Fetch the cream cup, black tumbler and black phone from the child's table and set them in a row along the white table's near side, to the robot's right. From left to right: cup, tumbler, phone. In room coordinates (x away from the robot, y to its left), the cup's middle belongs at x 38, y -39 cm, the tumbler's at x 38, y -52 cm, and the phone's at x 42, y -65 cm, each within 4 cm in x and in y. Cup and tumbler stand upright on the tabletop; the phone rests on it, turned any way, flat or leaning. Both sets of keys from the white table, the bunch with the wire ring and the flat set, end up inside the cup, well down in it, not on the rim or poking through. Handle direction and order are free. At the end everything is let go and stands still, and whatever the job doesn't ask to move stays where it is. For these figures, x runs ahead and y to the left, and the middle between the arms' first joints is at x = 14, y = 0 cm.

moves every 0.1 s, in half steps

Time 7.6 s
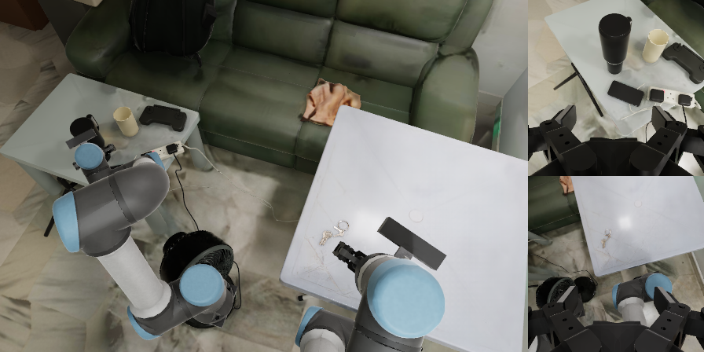C562 R546679297513593535581511442085 L348815438468582547582499558085

L465590581492456480500
L463612595491448478500
L462632603490440480500
L464650610488434479500
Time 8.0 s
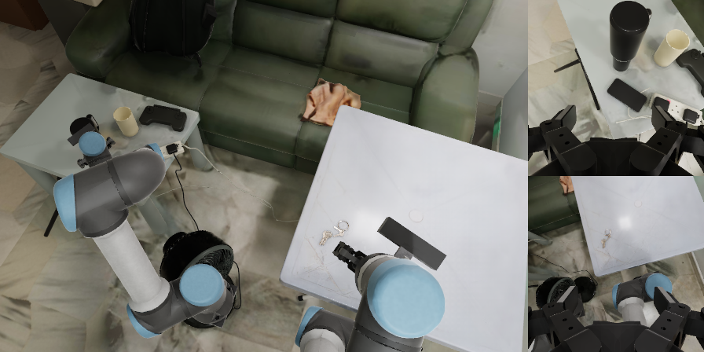C562 R546679297513593535581511442085 L343828448467587537568494573085

L465668613489428482500
L469684612488426485500
L475696608489424488500
L482704600490422492500
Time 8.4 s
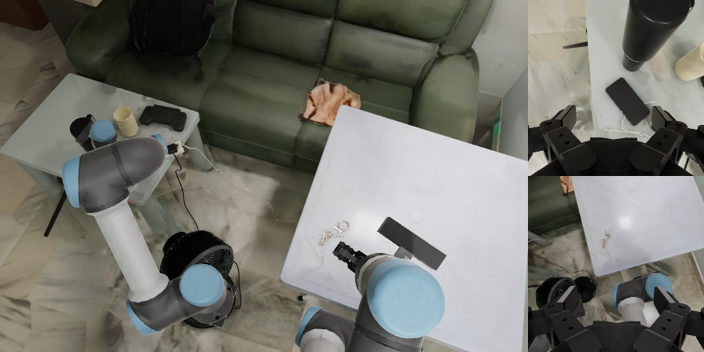C562 R546679297513593535581511442085 L339849461464591522542494591085

L489706592491424497500
L495706581491426501500
L501702570492430506500
L505692559493434508500
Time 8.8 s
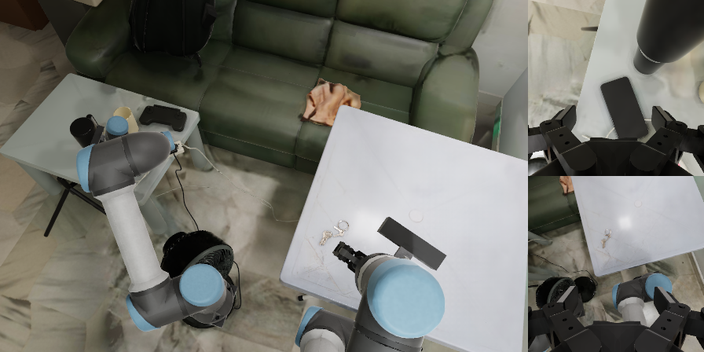C562 R546679297513593535581511442085 L338874470460592506511498599085

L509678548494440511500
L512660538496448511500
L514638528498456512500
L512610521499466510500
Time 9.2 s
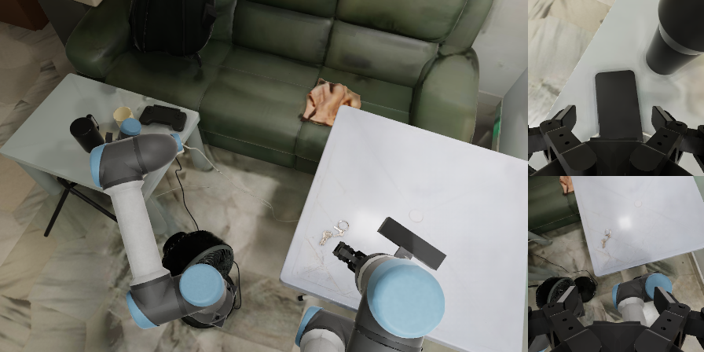C562 R546679297513593535581511442085 L338894475456590495488500599085

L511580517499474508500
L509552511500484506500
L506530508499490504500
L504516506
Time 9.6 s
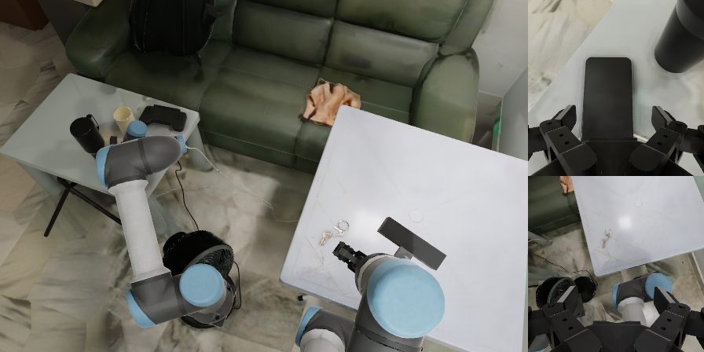C562 R546679297513593535581511442085 L339901476454588490480500598085

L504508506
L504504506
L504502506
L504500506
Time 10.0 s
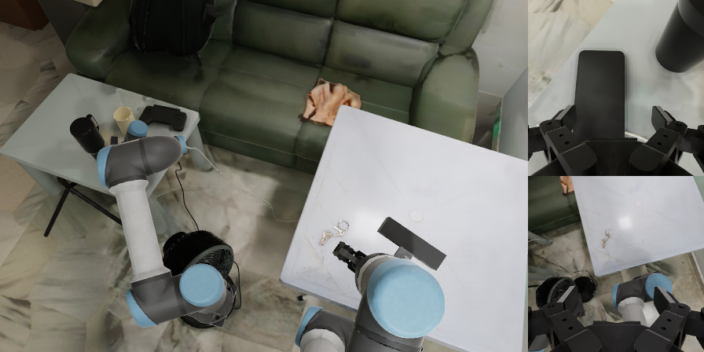C562 R546679297513593535581511442085 L339902476454588490479501598085

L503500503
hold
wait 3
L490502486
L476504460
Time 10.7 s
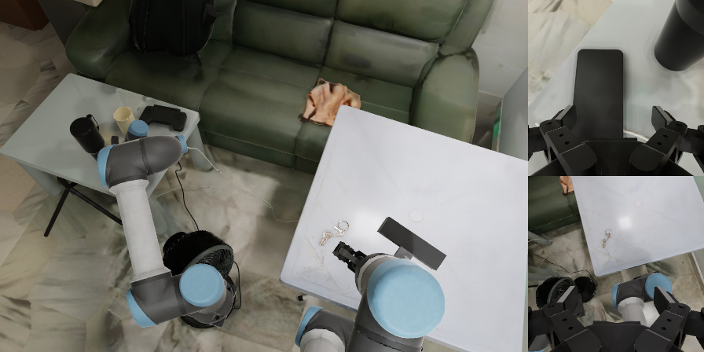C562 R546679297513593535581511442085 L340902476454588490479501598085

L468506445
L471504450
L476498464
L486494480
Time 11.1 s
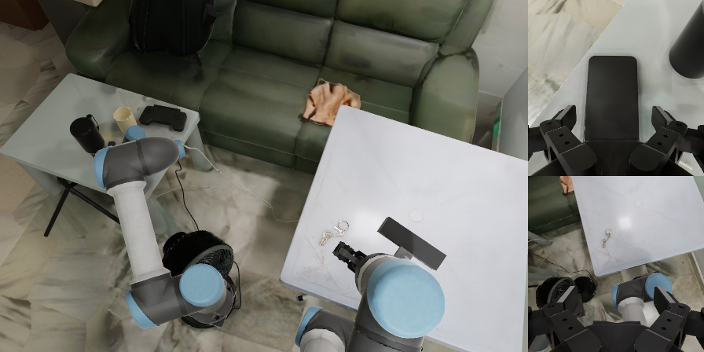C562 R546679297513593535581511442085 L337904470454588489479501598085

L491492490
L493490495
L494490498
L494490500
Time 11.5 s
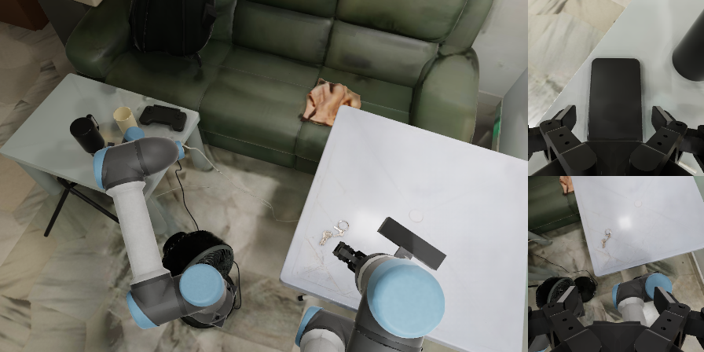C562 R546679297513593535581511442085 L336904469454588489479501598085

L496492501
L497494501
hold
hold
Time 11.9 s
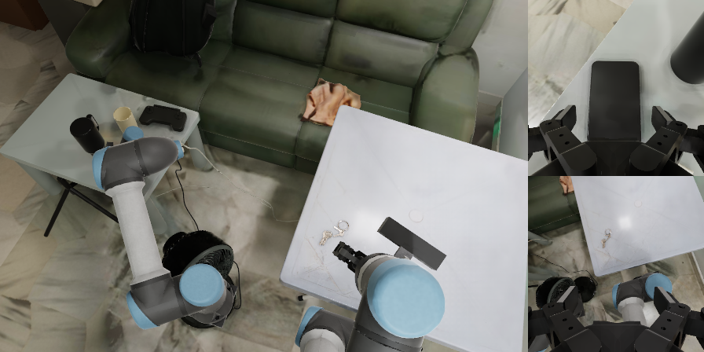C562 R546679297513593535581511442085 L336902469454588490479500598085

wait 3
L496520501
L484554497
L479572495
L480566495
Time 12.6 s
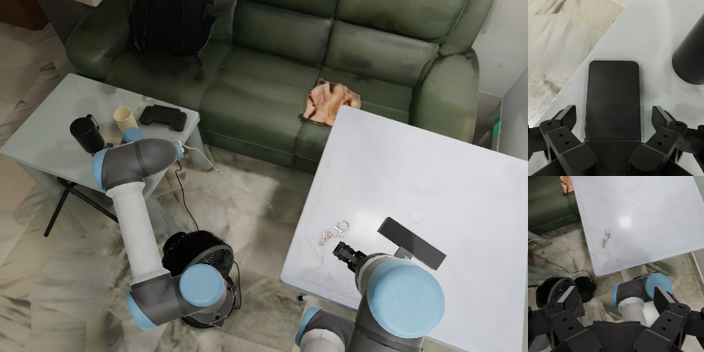C562 R546679297513593535581511442085 L334906469454588490479500598085

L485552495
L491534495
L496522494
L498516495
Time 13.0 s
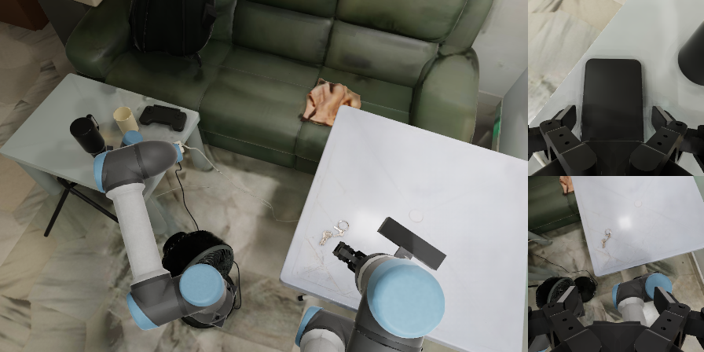C562 R546679297513593535581511442085 L333910469454588490479500598085

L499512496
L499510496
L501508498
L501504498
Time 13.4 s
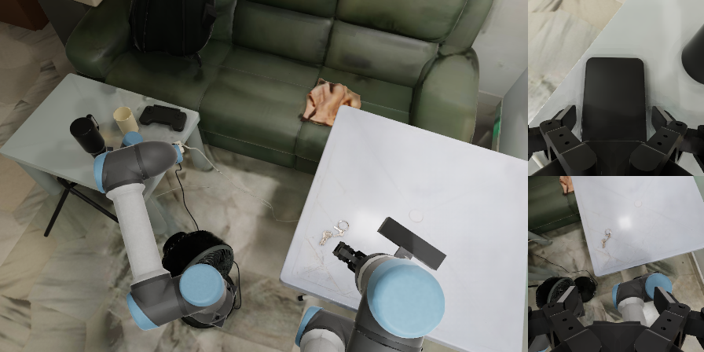C562 R546679297513593535581511442085 L333911469454588490479500598085

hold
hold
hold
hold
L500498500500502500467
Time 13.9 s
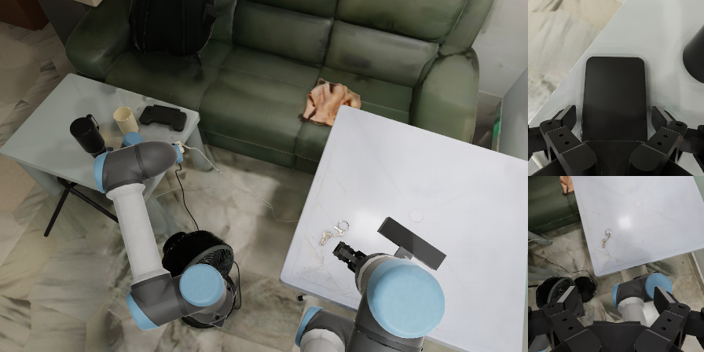C562 R546679297513593535581511442085 L333912469454588490479501598085

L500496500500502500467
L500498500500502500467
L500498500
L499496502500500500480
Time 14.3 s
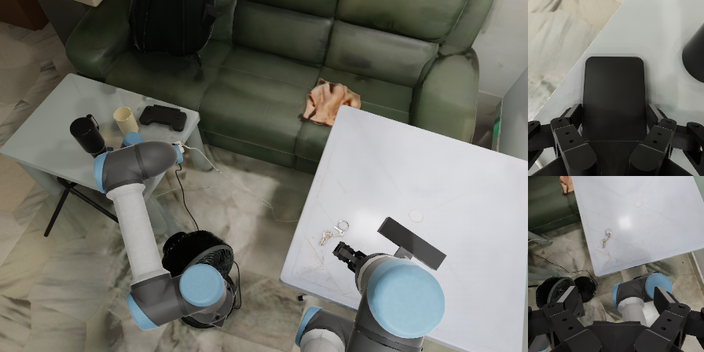C562 R546679297513593535581511442085 L333912469454588490480501598071

L500498500500500500481
L500498500500500500481
L511466512
L531408532
L543380540
L540392537
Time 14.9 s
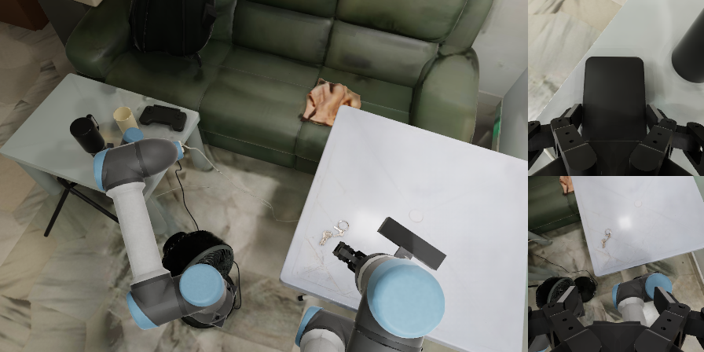C562 R546679297513593535581511442085 L335904471454588490480501598071

L528422529
L517452519
L509474511
L506486508
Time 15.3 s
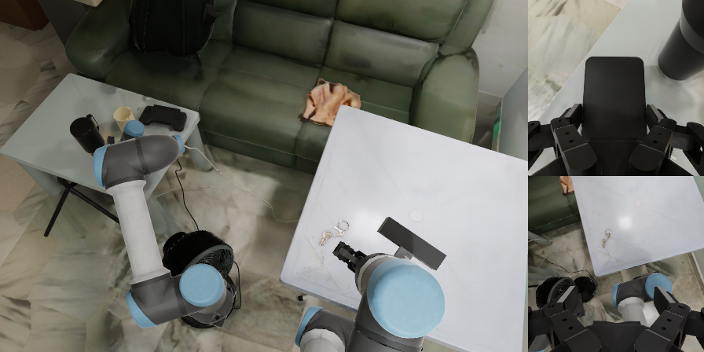C562 R546679297513593535581511442085 L338897473454588490480501598071

L504490506
L502494505
L502496505
hold
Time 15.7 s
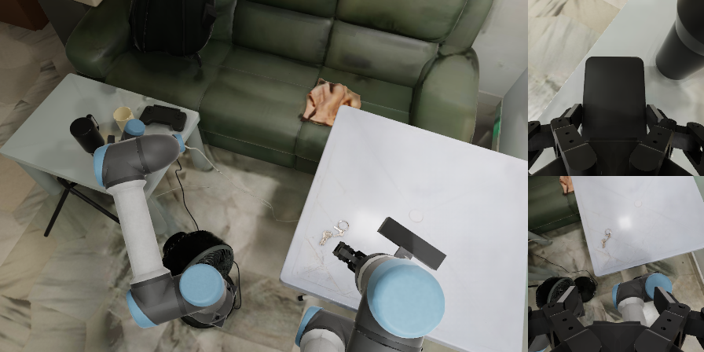C562 R546679297513593535581511442085 L338896474454588490480501598071

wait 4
L510496508501504498490
L546480531499514496490
L604456566498532493490
L678426604495552490490
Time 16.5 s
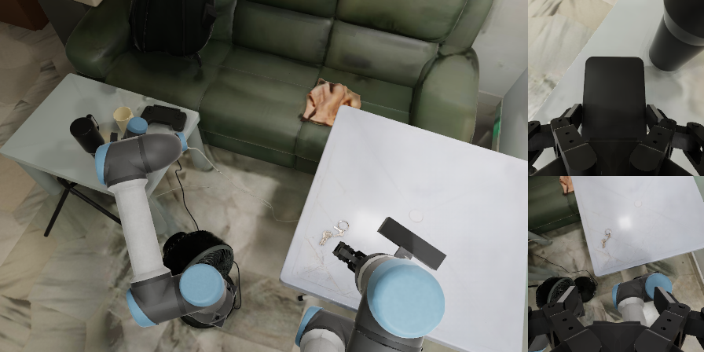C562 R546679297513593535581511442085 L343894477455589492485501599071

L759396632491576484490
L724412610492564487490
L786390614490582486490
L719418578491562489490
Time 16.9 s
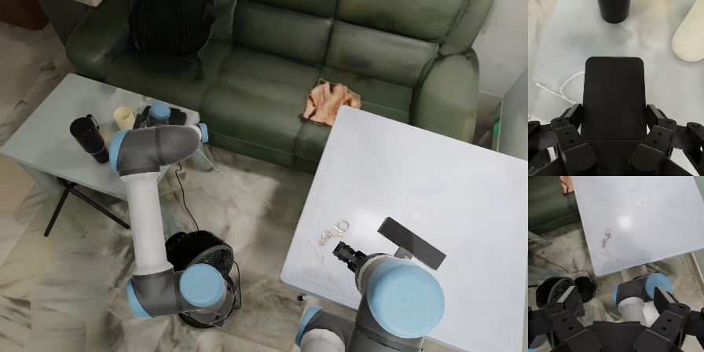C562 R546679297513593535581511442085 L372882492459591502515504599071

L794394581490582486490
L728418556491564489490
L814388552489586488490
L747414533491568490490
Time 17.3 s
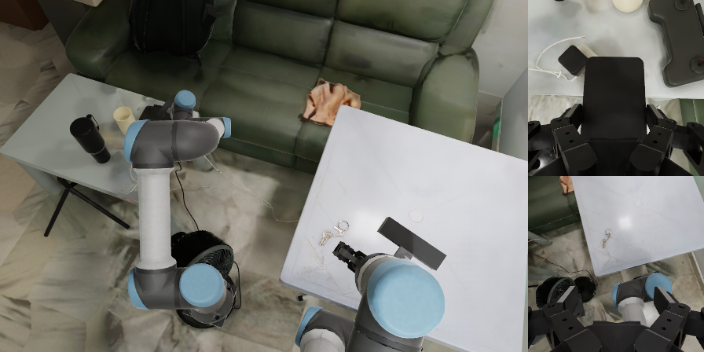C562 R546679297513593535581511442085 L404871501466593510544506590071

L835384517489592488490
L762410506491572490490
L697434499494554494490
L767408474493576491490
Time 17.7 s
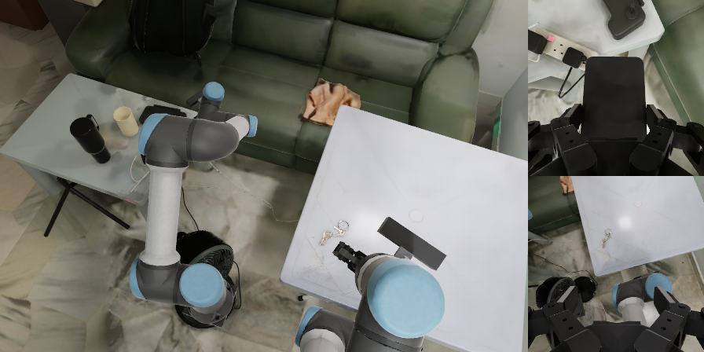C562 R546679297513593535581511442085 L436859503474595517569507572071

L710430474494560494490
L812394437491592490490
L749416442492574493490
L687436450494558494490
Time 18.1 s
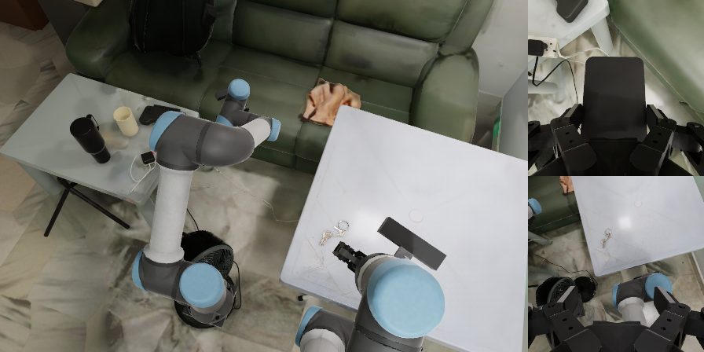C562 R546679297513593535581511442085 L467848499483596521588506547071

L749414411492578493490
L691434425494562494490
L774404371493592491490
L716424391494574494490
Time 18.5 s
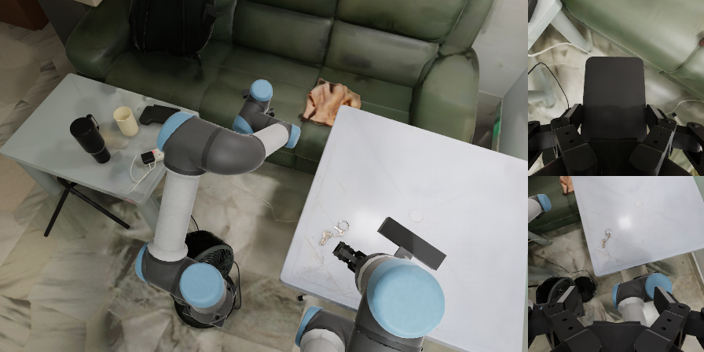C562 R546679297513593535581511442085 L494839490492597522598504519071

L768404337494596492490
L703426367496574494490
L735410317494594492490
L673434355496572494490
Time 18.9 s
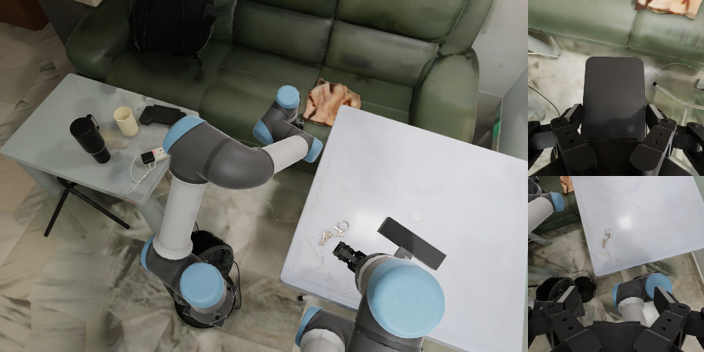C562 R546679297513593535581511442085 L522828472503598521599501483071

L697422312496588494490
L644442353498566495490
L656434319496578494490
L654430300496584492490
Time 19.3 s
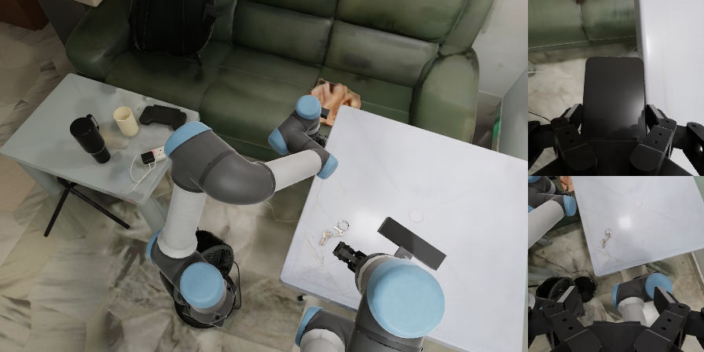C562 R546679297513593535581511442085 L543819453511598518588498453071

L619446334498568495490
L610448331498568495490
L589456349498558495490
L567466375498548495490
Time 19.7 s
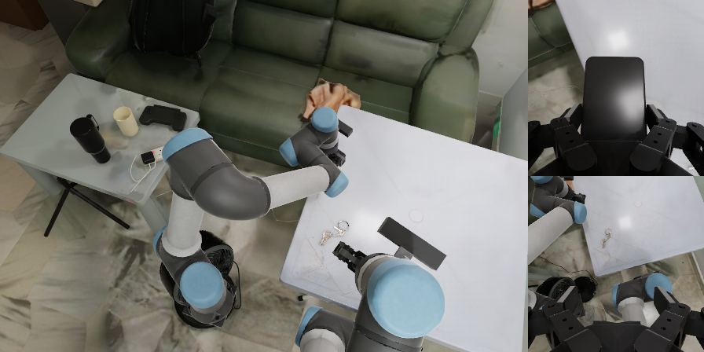C562 R546679297513593535581511442085 L558812433518597513571496430071

L543478411499532497490
L523488445498520499490
L510496470498510499490
L503500484
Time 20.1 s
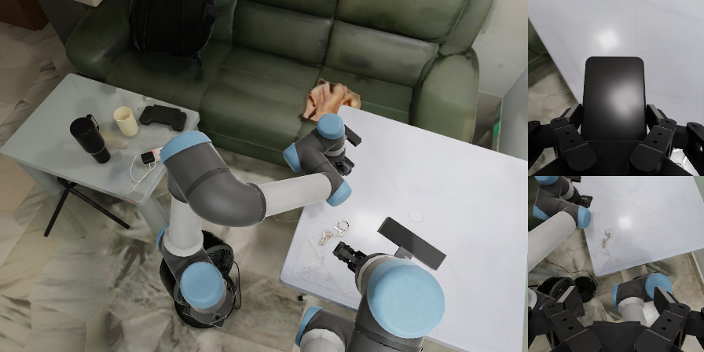C562 R546679297513593535581511442085 L562810425521597510563495423071

L501502492
L499504496
L499504497
L499504497
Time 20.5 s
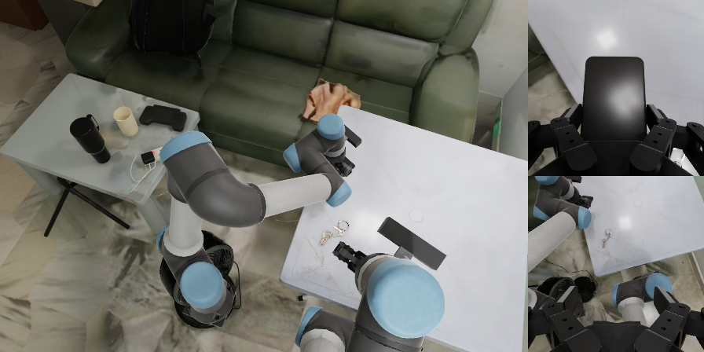C562 R546679297513593535581511442085 L562810424521597510563494422071

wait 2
L511500498500504500490
L548500491501512498490
L602500480501528498490
L670502462499546496490
L739506435500564494490
